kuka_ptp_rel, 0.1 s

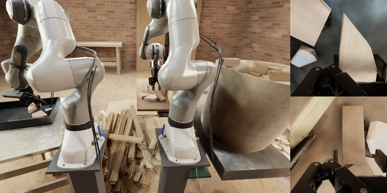R joints 18 25 -14 -119 6 120 -35, 475 -188 126, -39 -4 -92, -55 81 20, 65. L joints 31 40 18 -115 -42 152 94, 385 684 36, 14 -2 -99, 17 99 0, 60. Camera -534 -7 599, 88 -8 -46, -7 -100 4

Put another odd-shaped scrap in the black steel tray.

R: PTP_REL {A1 -0.05, A2 0.23, A3 0.08, A4 -0.22, A5 0.09, A6 0.47, A7 -0.06}
R: GRIP(66.3)
L: PTP_REL {A1 0.32, A2 0.55, A3 -0.38, A4 0.26, A5 -0.25, A6 0.33, A7 0.25}
L: GRIP(20.6)
